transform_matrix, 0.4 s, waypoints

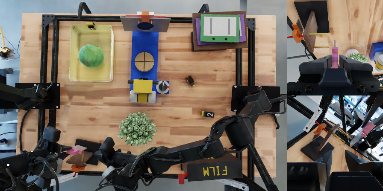R -229 175 138, 0 92 -40, 81 23 53, 24. L -195 267 191, -3 -43 -90, 98 -20 6, 12. Camera -14 -5 737, 3 2 -100, 2 -100 -2
right matrix: -0.580 0.815 0.004 -0.229 0.325 0.226 0.918 0.175 0.747 0.534 -0.396 0.138; gripper: 0.024
left matrix: 0.202 0.979 -0.032 -0.195 0.882 -0.195 -0.429 0.267 -0.426 0.059 -0.903 0.191; gripper: 0.012

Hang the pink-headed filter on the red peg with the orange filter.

right matrix: -0.579 0.815 0.004 -0.229 0.324 0.226 0.919 0.175 0.748 0.533 -0.395 0.138
left matrix: 0.180 0.982 -0.064 -0.219 0.881 -0.190 -0.434 0.272 -0.438 0.021 -0.899 0.216; gripper: 0.000
